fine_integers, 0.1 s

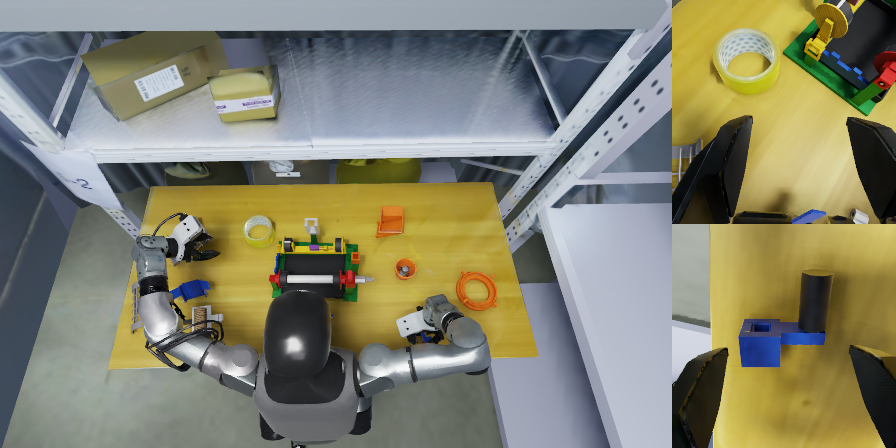R 133 -311 46, -16 -3 -99, 97 19 -17, 67. L 328 275 198, 37 -64 -67, -82 -57 10, 55. Camera -82 -38 1116, 46 -2 -89, 0 -100 2
13326,-31124,4645,-19174,-23408,1913,6747,32766,27457,19824,22607,-11229,9248,5496

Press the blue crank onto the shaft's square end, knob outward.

12796,-31362,3788,-19287,-23216,2034,6898,32771,27465,19847,22613,-11233,9242,5408
